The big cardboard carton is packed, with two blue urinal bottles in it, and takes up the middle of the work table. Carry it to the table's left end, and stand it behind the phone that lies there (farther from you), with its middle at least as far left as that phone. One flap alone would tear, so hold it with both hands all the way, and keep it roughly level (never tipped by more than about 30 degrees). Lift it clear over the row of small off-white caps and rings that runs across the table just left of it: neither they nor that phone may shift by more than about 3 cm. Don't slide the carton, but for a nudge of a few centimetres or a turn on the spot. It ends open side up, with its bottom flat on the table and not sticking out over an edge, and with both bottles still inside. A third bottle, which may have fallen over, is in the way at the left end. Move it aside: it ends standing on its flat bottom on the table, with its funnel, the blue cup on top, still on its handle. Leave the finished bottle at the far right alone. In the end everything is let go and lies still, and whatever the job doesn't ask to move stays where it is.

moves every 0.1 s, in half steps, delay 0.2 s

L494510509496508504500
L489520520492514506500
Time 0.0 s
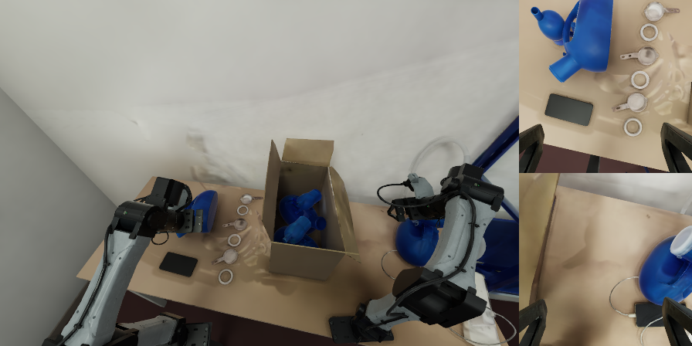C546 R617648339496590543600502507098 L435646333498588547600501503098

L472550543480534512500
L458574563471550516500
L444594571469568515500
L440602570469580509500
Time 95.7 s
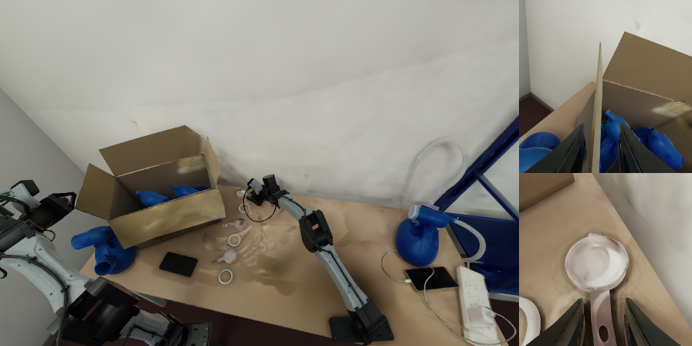C546 R478720415425554539547502588035 L345621344480535591585460534030

R497450497504520507516
R489442500509528508511
R473444507513538513519
R463444512517548514514
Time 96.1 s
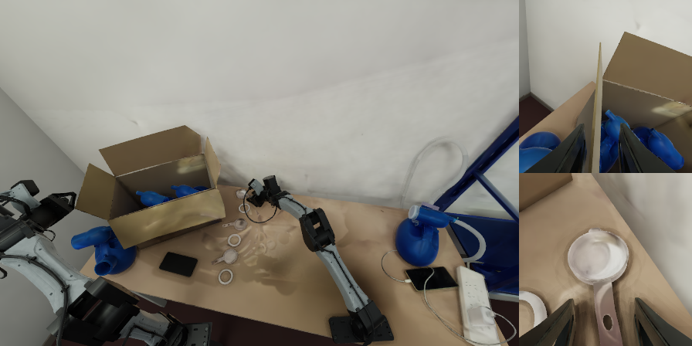C546 R479720413427555541551504586053 L345621344480535591585460534030

R462446519519548515516
R469452523517548514509
R481460529516538513507
R493472533511532511500
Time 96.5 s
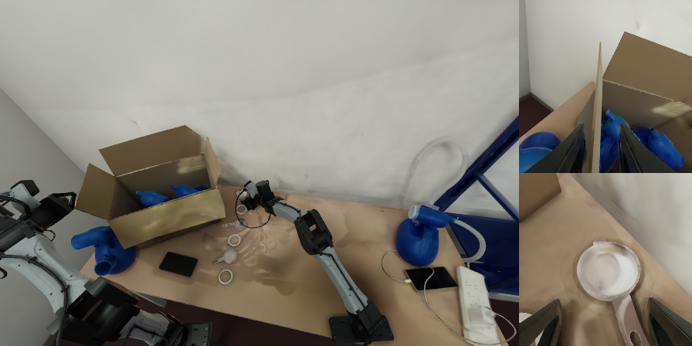C546 R473719411435552555565502576075 L345621344480535591585460534030

R496482535510522510500
R495496534507516507500
R496520530504510504500
R495538523500508500500
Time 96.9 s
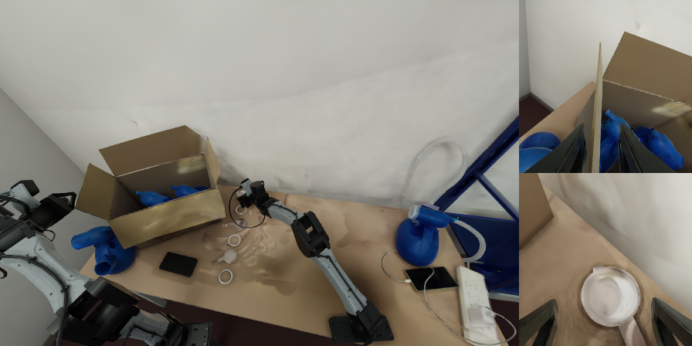C546 R469713414440546565574501568080 L345621344480535591585460534030

R495546517497506500500
R496544516496506499500
R497538511496504499500
R497532509
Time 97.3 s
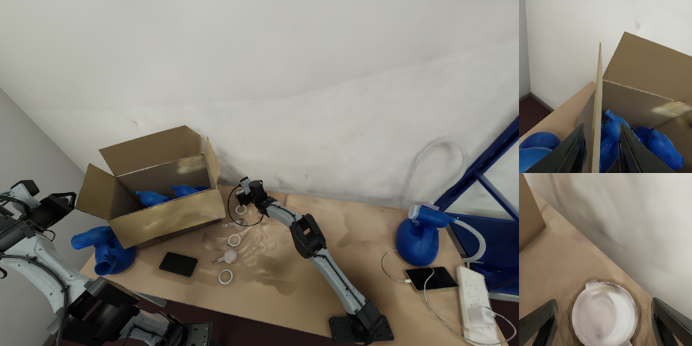C546 R467715418440544567575500566080 L345621344480535591585460534030

R501528504
R503526503
R504524501
R504522501
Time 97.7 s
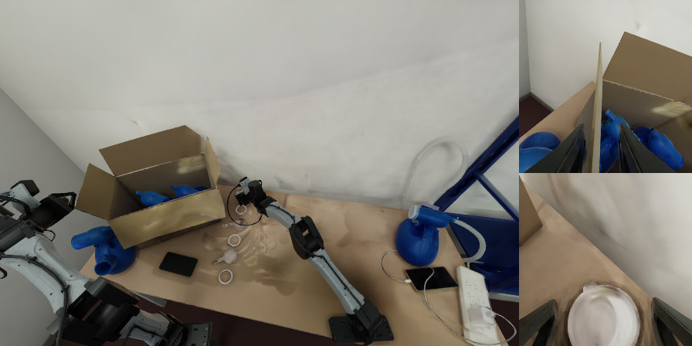C546 R467716419440544567575501566080 L345621344480535591585460534030

R504522501
R504522501
R503522503
R501518501
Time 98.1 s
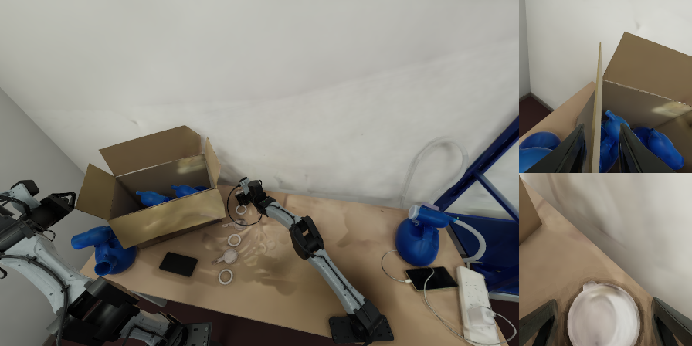C546 R467716419441545567575501566080 L345621344480535591585460534030

R501510501
R499494501
R499492501
R499494501
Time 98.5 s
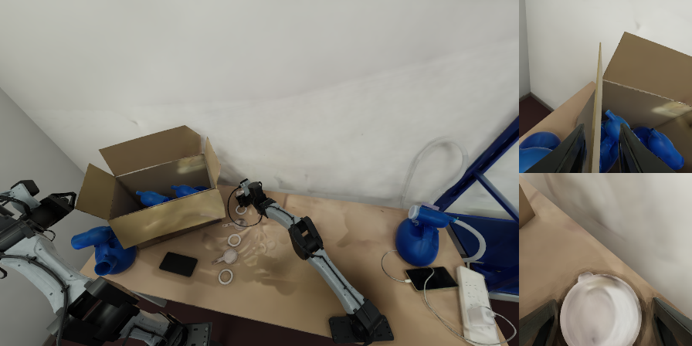C546 R467720419442546567576501565080 L345621344480535591585460534030

R497496500
R497494500
R497496500
R499496499
R499496499
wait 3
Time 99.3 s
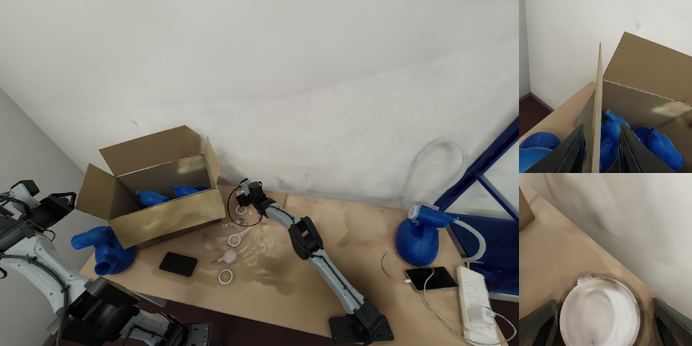C546 R467719420442545568576501565080 L345621344480535591585460534030

hold
R499500499500500500474
R499498499500500500474
R500496500500500500486
R500498500500500500492
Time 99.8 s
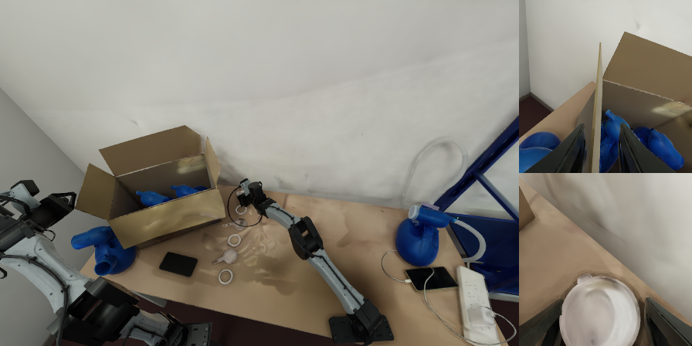C546 R467720420442545568576501565065 L345621344480535591585460534030

R500498500500500500492
R500498500500500500492
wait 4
R501494499
R501490499
R504480496500496500490
R507468493499494499490
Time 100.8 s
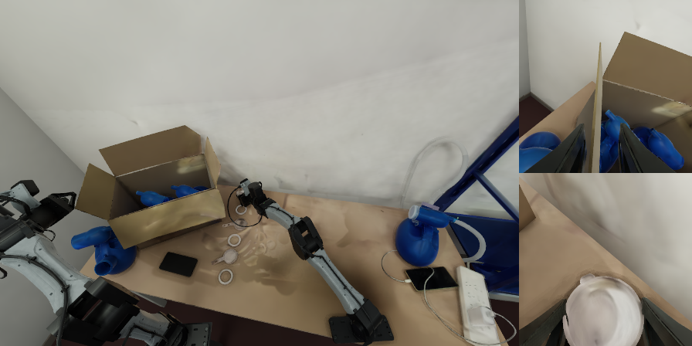C546 R467719420442545568576501565062 L345621344480535591585460534030

R511464486499484499490
R514458486500476500490
R517458480503464500490
R522458483504456501490
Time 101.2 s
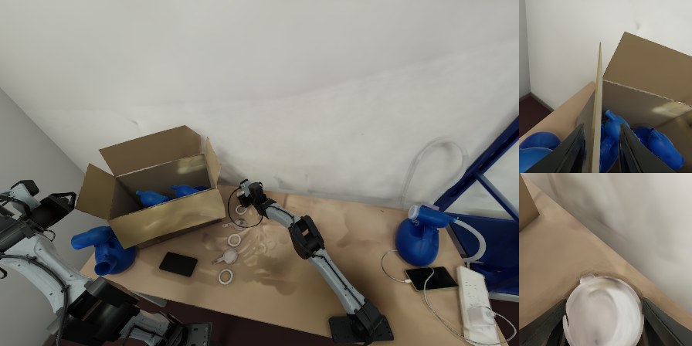C546 R467719417440546565574501567062 L345621344480535591585460534030

R528458485506452503490
R528458483504448504490
R519460477504450504490
R514462472504454504490
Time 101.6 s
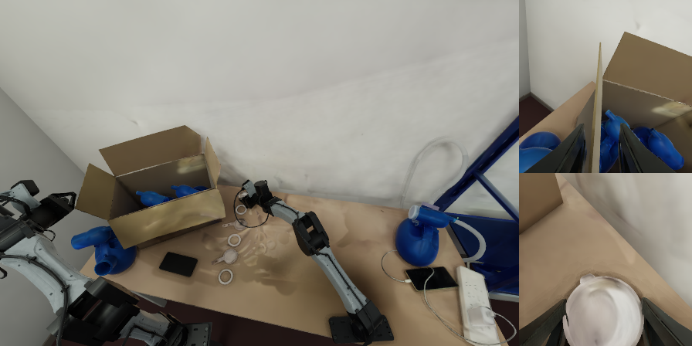C546 R471719414430547553561502579062 L345621344480535591585460534030

R505470474504464504490
R504476479503474503490
R504482487503484503490
R507490493501490504490
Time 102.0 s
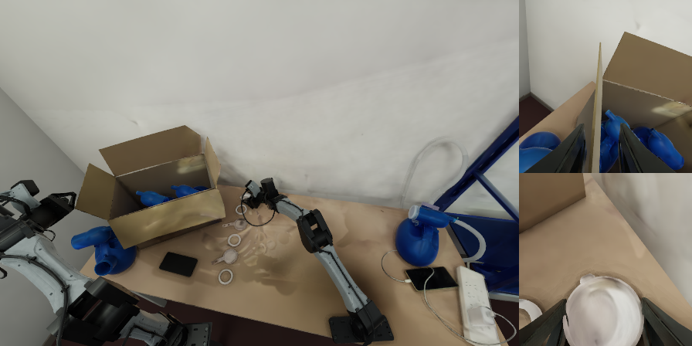C546 R473719412421546540546502589062 L345621344480535591585460534030

R508492497500492503490
R510494498500494503490
R510492498
R511492500
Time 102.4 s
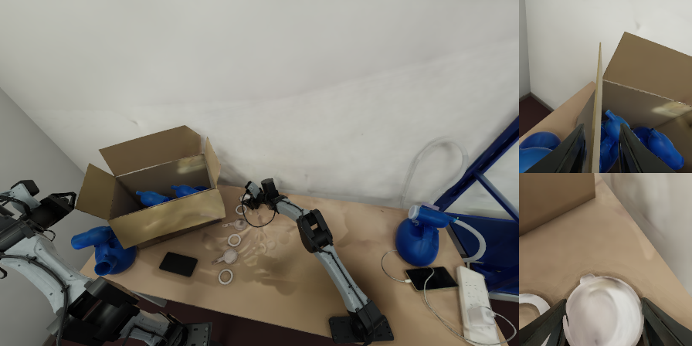C546 R472719410418545537542502591062 L345621344480535591585460534030

R511494500
R513492501
R513494501
R513494501
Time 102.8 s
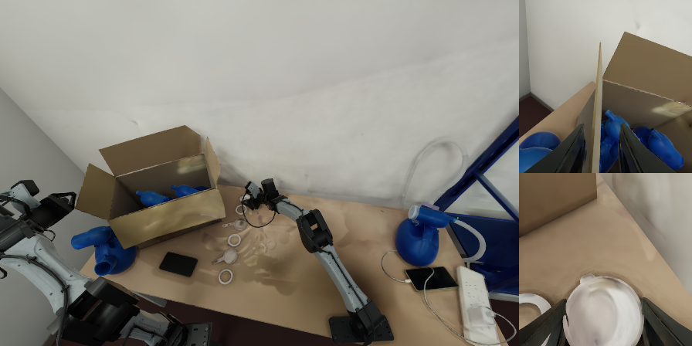C546 R472719410418544536541502591062 L345621344480535591585460534030

R510494501
R506494500
R503494500
R500494500
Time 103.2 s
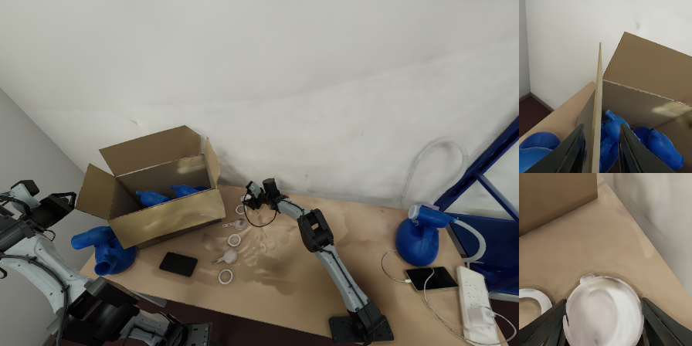C546 R474719410417544535540502592062 L345621344480535591585460534030

R500494500
R499494501
R499494501
R499494501
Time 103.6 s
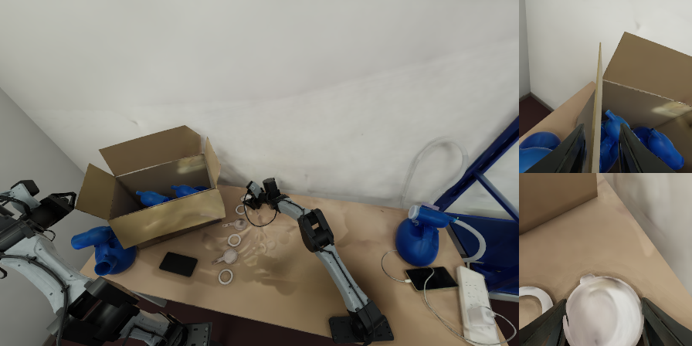C546 R474719410417545535540503592062 L345621344480535591585460534030

R499494501
R499494501
R499494501
R499494501
R499494501501500501517
R499496501500500500517
R499496501500500500513
hold
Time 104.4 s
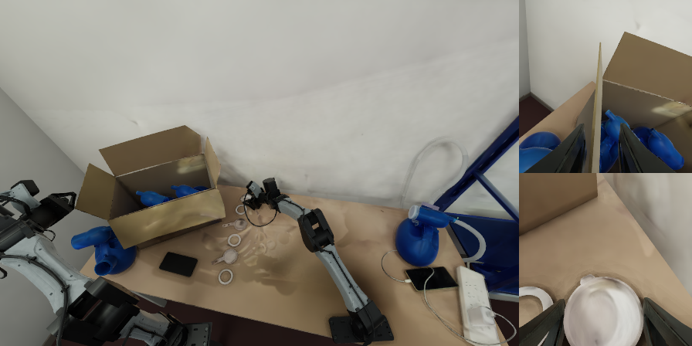C546 R474719410417545535540503592071 L345621344480535591585460534030

R499496501
R497496503
R501490501
R504484499
R513470496
R523460491
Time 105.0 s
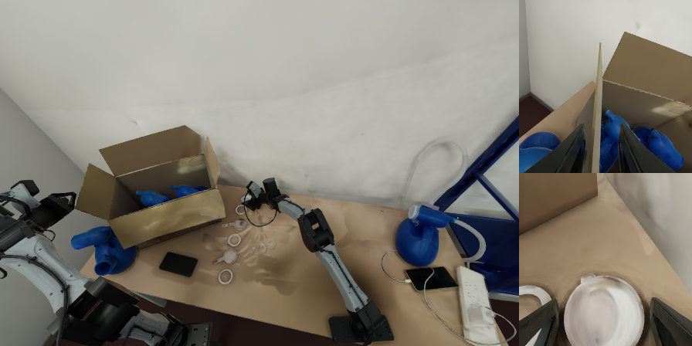C546 R474719410418545534540503592078 L345621344480535591585460534030

R532456487
R538456484
R545448471500504497500
R548438460499508496500
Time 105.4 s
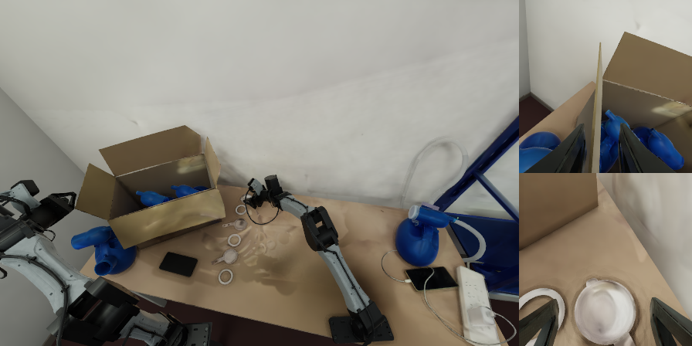C546 R477712409418545535541503591078 L345621344480535591585460534030

R552424450500510494500
R554412453501514493500
R559418454500516492500
R562432457496518490500
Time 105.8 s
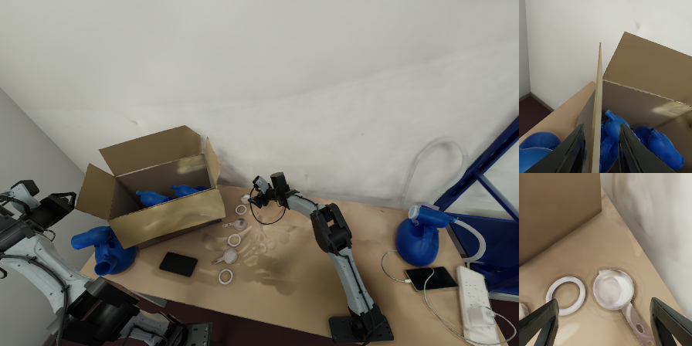C546 R485699401420547537544504590078 L345621344480535591585460534030

R553466465491516489500
R542494474489514489500
R527524487487510490500
R518544493487508493500
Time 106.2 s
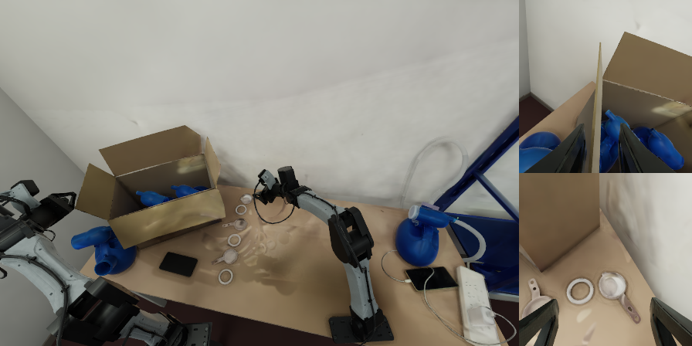C546 R492681395423547544549499587078 L345621344480535591585460534030

R513546496489506495500
R510540498490506496500
R507530501493504496500
R507528501493504496500
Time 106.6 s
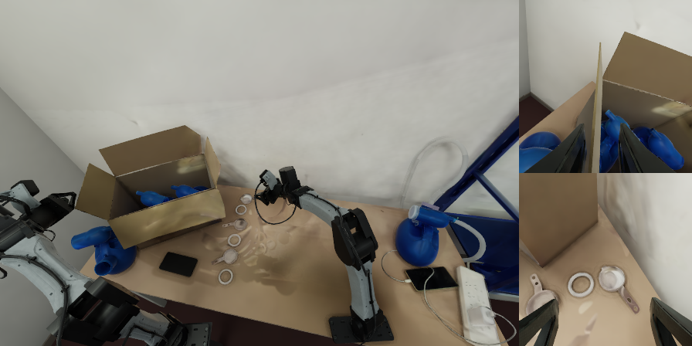C546 R494682393425550544551500586078 L345621344480535591585460534030

R506526500494504497500
R504524501494502497500
R503520500
R500512503
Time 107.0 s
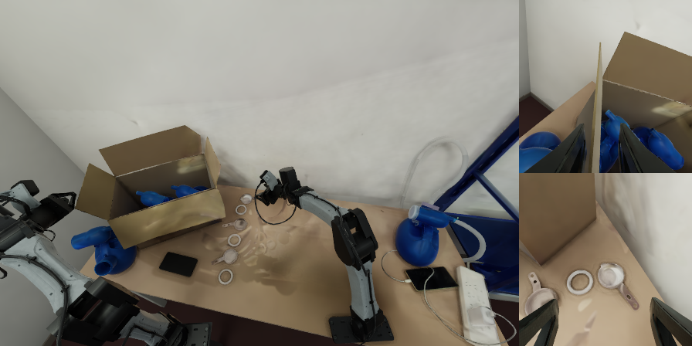C546 R495683393426551544552501585078 L345621344480535591585460534030

R500512503
R499512501
R499512501
R499510501
R499510501
R499506501
hold
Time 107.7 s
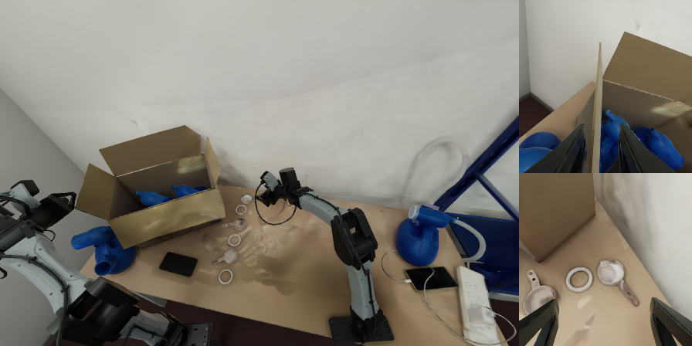C546 R495685393427552544552502585078 L345621344480535591585460534029

R499494501
R499494501
R499494501
R499494501
R499494501
R499494501
R499494501
R499496501
hold
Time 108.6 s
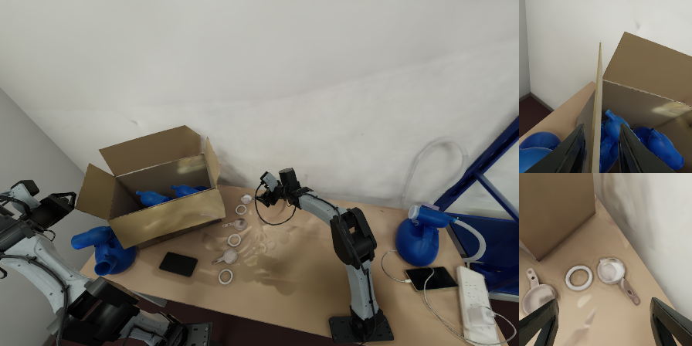C546 R495686393427553544552502585078 L345621344480535591585460534029

hold
hold
hold
hold
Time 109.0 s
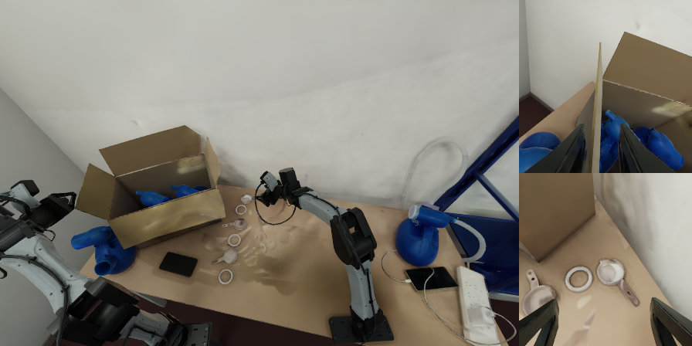C546 R495685393427552544552502585078 L345621344480535591585460534029

hold
hold
hold
hold
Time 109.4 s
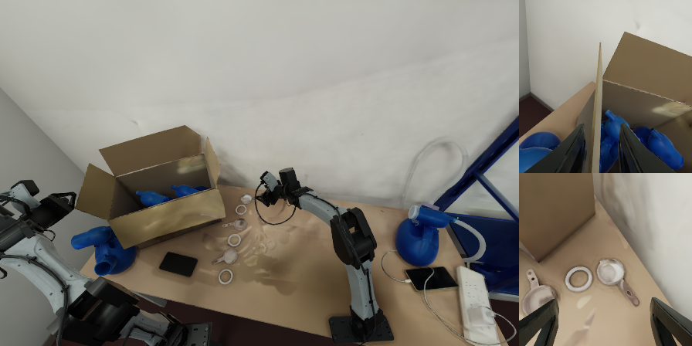C546 R495685393427552544552502585078 L345621344480535591585460534029

hold
hold
hold
hold
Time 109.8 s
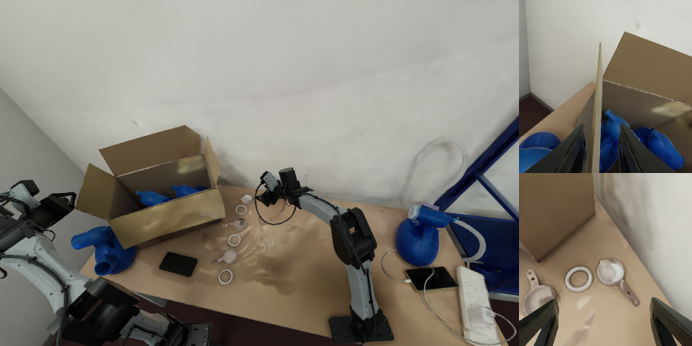C546 R495685393427552544552502585078 L345621344480535591585460534029

done
